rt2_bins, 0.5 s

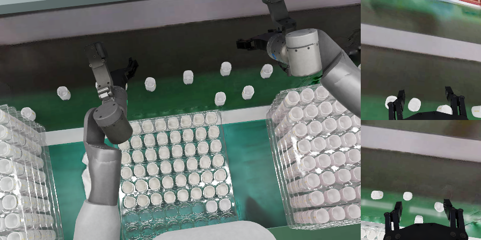R 566 -203 225, 55 12 -83, 19 -98 -1, 72. L 570 151 138, 79 -1 -61, 15 -97 21, 72. Camera 127 38 1160, 26 -3 -96, -12 -99 0

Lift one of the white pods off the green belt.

0 128 128 128 128 128 128 0 96 85 103 144 184 124 0
